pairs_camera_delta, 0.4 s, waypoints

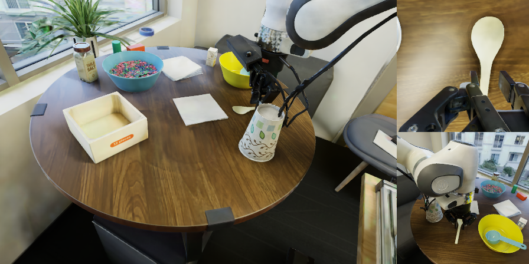R 168 -81 671, -8 74 66, -22 -66 71, 32. Camera 400, 10 -74 -67

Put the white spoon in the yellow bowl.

position x=+2 y=+11 z=+7 rotation rx=+0.6 ry=-0.2 rz=+0.6 grip=+1
